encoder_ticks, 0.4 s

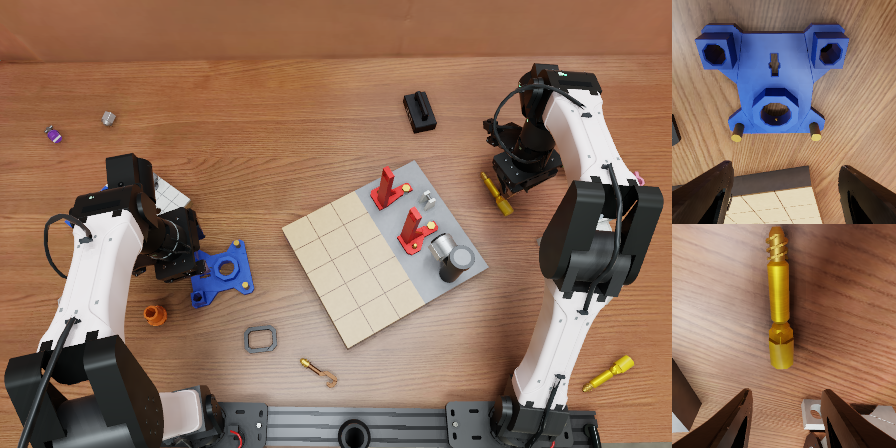R joints -6 131 112 -80 4 -29, 404 -302 75, -17 -7 -98, 40 -92 0, 42. L joints 14 88 61 -61 16 -92, 271 262 108, 10 -25 -96, 97 25 4, 60. Camera 25 33 888, 36 0 -93, 0 -100 0
1978,3535,3321,1136,2098,1721,42,2203,3050,2746,1358,2227,1000,60

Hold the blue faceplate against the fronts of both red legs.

1978,3535,3321,1136,2098,1721,43,2190,3055,2722,1366,2222,987,61
